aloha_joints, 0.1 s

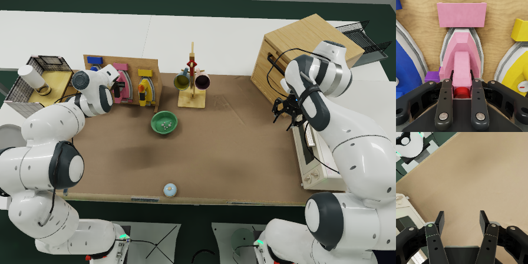R joints -21 -7 16 -109 12 84 -146, 439 -362 275, -29 18 -94, 62 78 -4, 58. L joints -2 12 -1 -120 -14 169 17, 721 415 160, 62 -3 -78, -5 -100 0, 25. Camera -28 -24 1046, 48 1 -88, 3 -100 1
[-0.027, 0.204, -0.010, -2.086, -0.242, 2.950, 0.293, 0.28, -0.369, -0.123, 0.271, -1.898, 0.207, 1.458, -2.557, 0.66]

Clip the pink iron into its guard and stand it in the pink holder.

[-0.018, 0.207, -0.023, -2.106, -0.264, 2.988, 0.315, 0.00, -0.369, -0.123, 0.271, -1.898, 0.207, 1.458, -2.557, 0.67]
